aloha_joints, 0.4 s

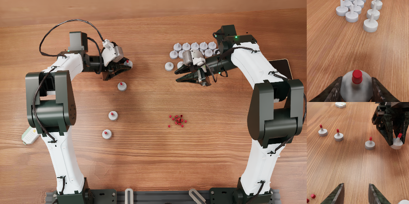R joints 7 124 91 -60 -64 -91, 381 -58 129, -10 90 -42, 99 11 -2, 27. L joints 2 135 87 -24 62 65, 468 123 51, 19 -86 -47, -97 -25 6, 31. Camera 27 9 911, 32 2 -95, -1 -100 -3
[0.041, 2.349, 1.511, -0.425, 1.077, 1.140, 0.34, 0.116, 2.159, 1.592, -1.048, -1.115, -1.587, 0.30]

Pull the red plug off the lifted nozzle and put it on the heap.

[-0.066, 2.155, 1.314, -0.297, 1.059, 1.034, 0.22, 0.116, 2.160, 1.592, -1.048, -1.115, -1.587, 0.29]
